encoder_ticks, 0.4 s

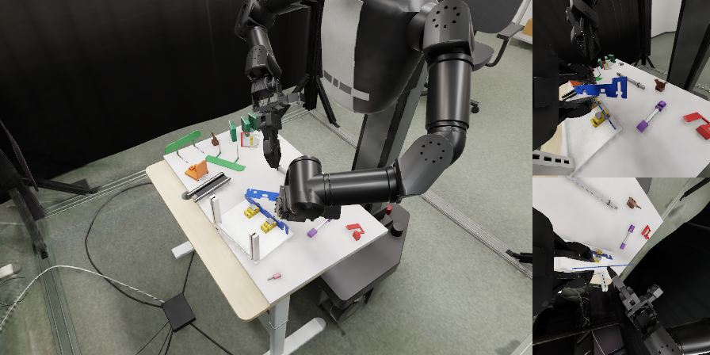R joints -19 -64 65 -134 21 18 24, 304 -32 210, 33 68 -65, 73 25 63, 18. L joints -52 37 -67 -78 -108 -69 34, 337 58 151, -32 -68 -66, 47 49 -73, 28. Camera 788 645 964, -40 -59 -70, -83 56 0
1828,1322,2782,528,2285,2248,2318,18,1462,2473,1289,1162,824,1267,2429,28

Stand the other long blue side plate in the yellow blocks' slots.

1793,1401,2815,597,2349,2236,2353,18,1462,2473,1289,1162,824,1267,2429,0
